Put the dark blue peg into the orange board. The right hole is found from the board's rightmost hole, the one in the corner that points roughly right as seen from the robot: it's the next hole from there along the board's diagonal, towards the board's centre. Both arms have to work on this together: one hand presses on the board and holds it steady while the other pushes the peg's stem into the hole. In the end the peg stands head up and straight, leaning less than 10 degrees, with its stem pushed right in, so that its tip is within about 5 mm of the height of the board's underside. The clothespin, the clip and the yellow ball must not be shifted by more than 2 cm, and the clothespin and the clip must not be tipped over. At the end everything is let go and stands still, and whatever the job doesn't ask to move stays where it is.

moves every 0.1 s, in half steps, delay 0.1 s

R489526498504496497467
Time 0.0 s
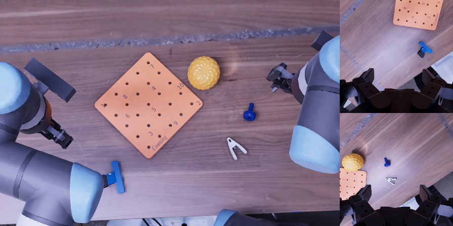C579 R562738298499600500581501441085 L438742286497600496580500440085

R479554496507492495467
R462606494518482489467
R450652493527472481490
R446688495539462477482
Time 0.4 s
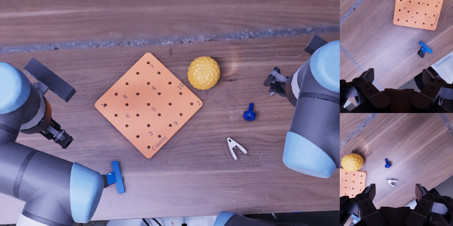C579 R560744298501600504583501444063 L438742286497600497580500440085

R445710500546456474500
R454720504550452475500
R461724507551452477500
R473708507543460480500
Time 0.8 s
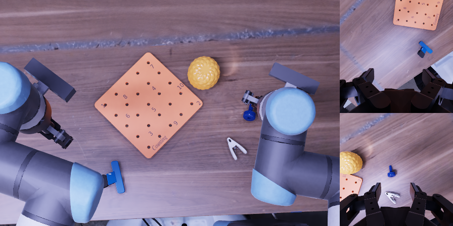C579 R554768300509597523591501459052 L438742286497600497580500440085

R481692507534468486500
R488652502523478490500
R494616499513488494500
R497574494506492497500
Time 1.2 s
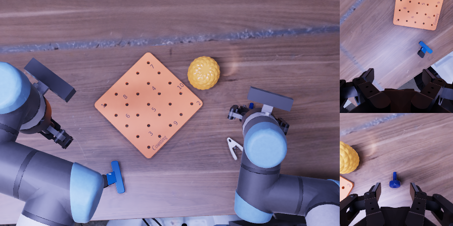C579 R551790302511591539596500472052 L438742286497600497580500440085

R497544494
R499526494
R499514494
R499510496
